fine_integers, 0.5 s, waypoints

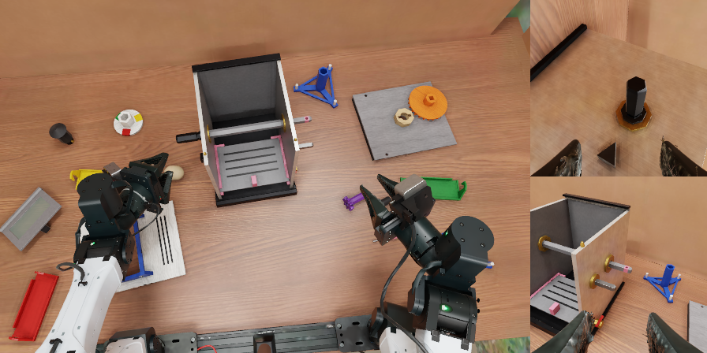R 252 -215 291, 88 42 -23, 45 -89 6, 30. L 370 182 182, 79 -45 -42, 48 2 88, 48. Camera 54 -9 947, 34 -2 -94, -9 -100 -1
25206,-21453,29138,-22142,-5785,-17840,2957,37005,18152,18167,16149,12411,5038,4770

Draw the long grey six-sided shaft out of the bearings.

24663,-20801,28138,-21955,-5977,-17465,3020,38762,17591,18367,15940,12488,5177,4708
